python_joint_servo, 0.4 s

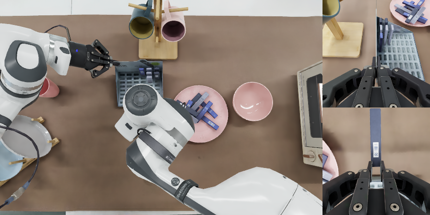R joints 15 29 30 -93 -11 117 -131, 486 51 80, -7 2 -100, -2 100 2, 17. L joints -1 29 -12 -91 -52 117 108, 683 157 132, 1 -77 -63, -100 -1 0, 3. Camera 439 -1 854, 12 0 -99, -1 -100 0
right.servo_j([0.269, 0.511, 0.529, -1.619, -0.200, 2.045, -2.288])
right.gripper.move(0.017)
left.servo_j([-0.020, 0.514, -0.212, -1.589, -0.906, 2.034, 1.882])
left.gripper.move(0.003)

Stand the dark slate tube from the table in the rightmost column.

right.servo_j([0.361, 0.296, 0.491, -1.883, -0.541, 2.251, -2.092])
right.gripper.move(0.000)
left.servo_j([-0.021, 0.521, -0.207, -1.583, -0.892, 2.025, 1.877])
left.gripper.move(0.000)
